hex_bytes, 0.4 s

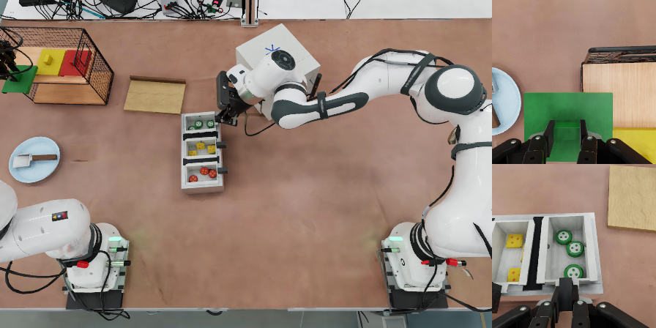R -92 934 517, -56 83 -4, -8 -1 100, 17. L -782 823 622, -10 100 -1, 5 2 100, 32. Camera 1044, 0 94 34, 100 0 0

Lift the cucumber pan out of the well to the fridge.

9B07D95B4800800800FF85427207997E77FD904FFE
